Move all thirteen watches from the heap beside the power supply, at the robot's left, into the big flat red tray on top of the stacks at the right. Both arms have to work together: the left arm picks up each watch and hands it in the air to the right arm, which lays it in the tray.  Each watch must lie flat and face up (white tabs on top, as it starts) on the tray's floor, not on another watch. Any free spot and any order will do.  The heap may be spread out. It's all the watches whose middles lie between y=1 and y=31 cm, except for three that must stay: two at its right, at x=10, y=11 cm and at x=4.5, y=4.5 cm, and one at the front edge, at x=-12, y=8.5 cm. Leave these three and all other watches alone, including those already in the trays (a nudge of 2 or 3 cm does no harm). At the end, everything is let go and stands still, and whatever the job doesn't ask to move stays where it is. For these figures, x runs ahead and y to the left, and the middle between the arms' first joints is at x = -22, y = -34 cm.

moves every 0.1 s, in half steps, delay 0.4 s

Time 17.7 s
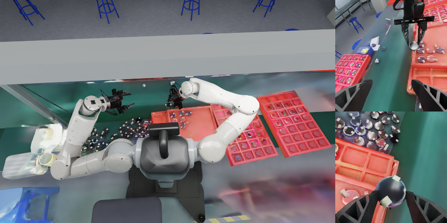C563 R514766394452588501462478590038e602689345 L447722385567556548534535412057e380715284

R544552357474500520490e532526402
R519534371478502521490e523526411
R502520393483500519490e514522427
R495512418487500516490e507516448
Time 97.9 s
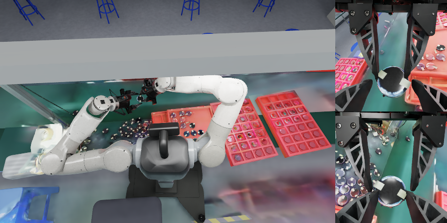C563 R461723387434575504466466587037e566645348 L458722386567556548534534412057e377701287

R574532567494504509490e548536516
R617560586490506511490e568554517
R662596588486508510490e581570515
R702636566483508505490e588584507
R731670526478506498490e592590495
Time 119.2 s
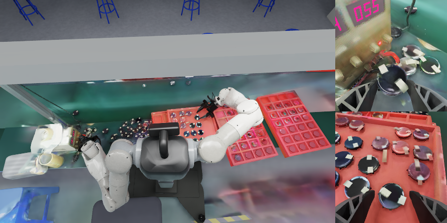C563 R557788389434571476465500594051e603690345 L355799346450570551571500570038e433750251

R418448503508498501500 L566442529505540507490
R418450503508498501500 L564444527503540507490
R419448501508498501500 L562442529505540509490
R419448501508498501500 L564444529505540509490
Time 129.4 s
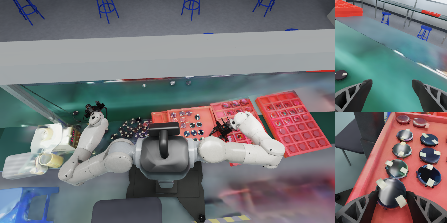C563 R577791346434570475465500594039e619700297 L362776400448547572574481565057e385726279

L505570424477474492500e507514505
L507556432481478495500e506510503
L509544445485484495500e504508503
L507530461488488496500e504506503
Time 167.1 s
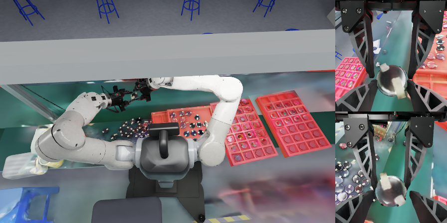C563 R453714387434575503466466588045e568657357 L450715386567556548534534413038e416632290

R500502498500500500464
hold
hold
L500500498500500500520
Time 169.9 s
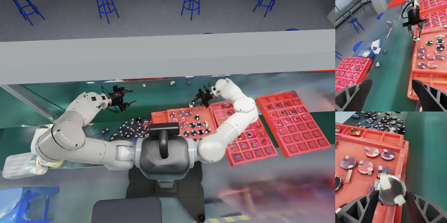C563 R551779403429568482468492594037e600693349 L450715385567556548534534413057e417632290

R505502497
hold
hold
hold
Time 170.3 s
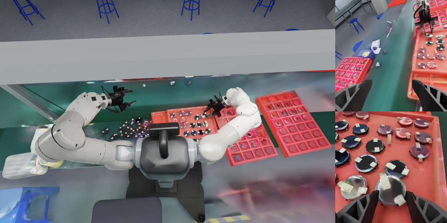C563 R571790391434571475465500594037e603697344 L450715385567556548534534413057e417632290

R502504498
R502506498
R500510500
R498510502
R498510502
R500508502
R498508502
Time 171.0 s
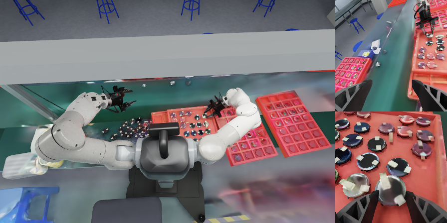C563 R572792391434571475465500594037e603698345 L450715385567556548534534413057e417632290

R498508502
R498508502
R498510502
R498510502
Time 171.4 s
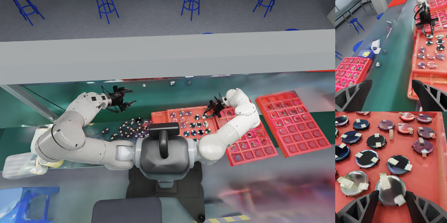C563 R572793391434571475465501594037e603698345 L450715385567556548534534413057e417632290

R498506500
hold
hold
hold
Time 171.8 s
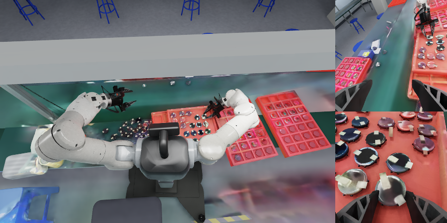C563 R572795391434571475465500594037e602699346 L450715385567556548534534413057e417632290

hold
R500500500500500502516
R500502500500500502516
R500500500500500500514
hold
R500490502
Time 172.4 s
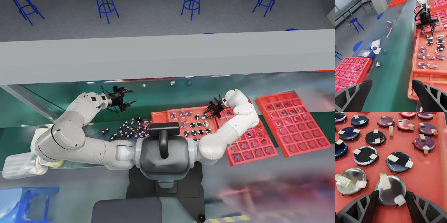C563 R572795391434571475465500594037e602700346 L450715385567556548534534413057e417632290

R502486500
R502470500
R504460501
R513440516
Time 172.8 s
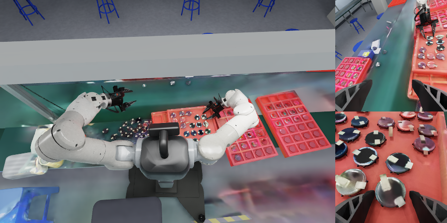C563 R571795391434571475465500594052e602700346 L450715385567556548534534413057e417632290

R524426528
R534422542
R537424545
R527444535
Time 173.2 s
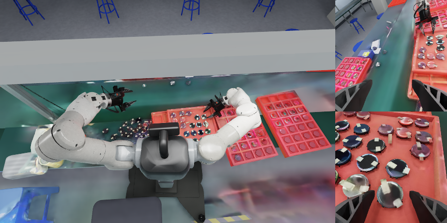C563 R572789391434570475465501594052e603697345 L450715385567556548534534413057e417632290

R523464522
R519486505
R514496500
R506500499
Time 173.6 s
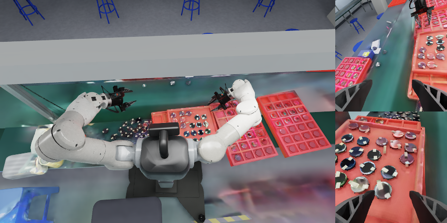C563 R577772399432570476466498594052e601691347 L450715385567556548534534413057e417632290

hold
R504500499
hold
hold
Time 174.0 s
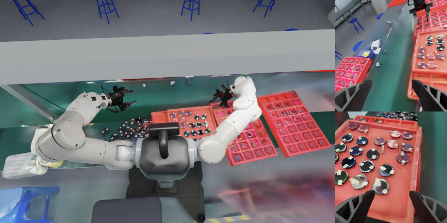C563 R579771400434571477466499594052e598687350 L450715385567556548534534413057e417632290

hold
hold
hold
hold
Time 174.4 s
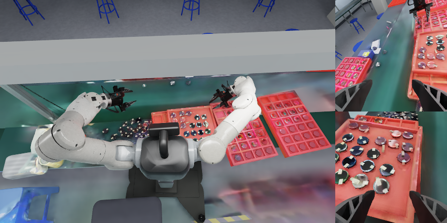C563 R580770400434571476466499594052e597686350 L450715385567556548534534413057e417632290

hold
hold
hold
hold
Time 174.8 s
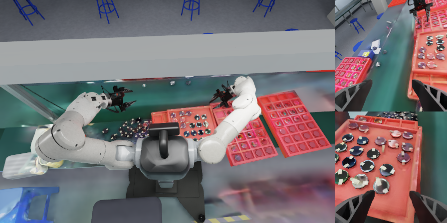C563 R580771400434571476466499594052e597686350 L450715385567556548534534413057e417632290

hold
hold
hold
hold
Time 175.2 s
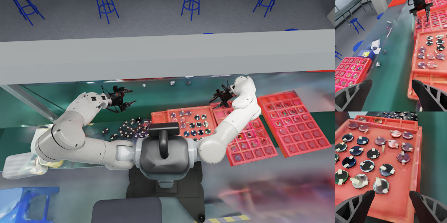C563 R580771400434571476466499594052e597686350 L450715385567556548534534413057e417632290

hold
hold
hold
hold
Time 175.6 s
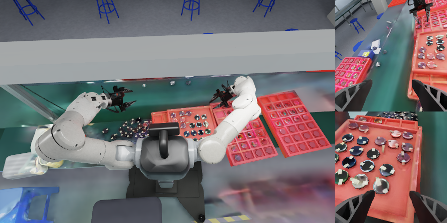C563 R580771400434571476466499594052e597686350 L450715385567556548534534413057e417632290

done
